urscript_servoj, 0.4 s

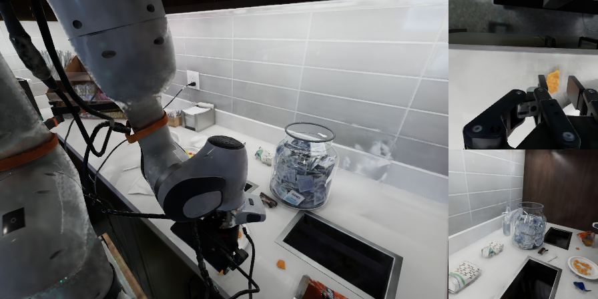R joints -9 -7 -12 -175 -9 166 -17, 263 -93 26, -5 0 -100, -7 100 0, 29. Camera 26 -349 550, 61 63 -48, 72 -70 -1
servoj([-0.1534, -0.1275, -0.2166, -3.0514, -0.1583, 2.8926, -0.2945])
rq_move(170)

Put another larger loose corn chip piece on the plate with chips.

servoj([-0.1299, -0.0620, -0.2250, -3.0443, -0.1143, 2.9630, -0.3180])
rq_move(169)
